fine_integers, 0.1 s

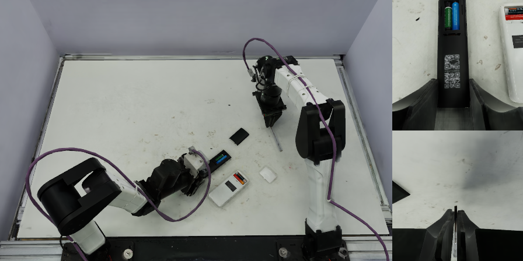R 417 -227 48, 4 -4 -100, 21 -98 5, 2. L 238 17 19, 56 -70 -45, -78 -62 0, 40. Camera -153 26 947, 51 0 -86, -1 -100 0
41717,-22703,4751,30775,3225,551,240,23768,1672,1901,21153,-10234,13027,4003

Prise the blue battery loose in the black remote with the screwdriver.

43381,-23472,4639,31322,1263,1562,0,22574,3206,-355,22008,-10572,12146,1977
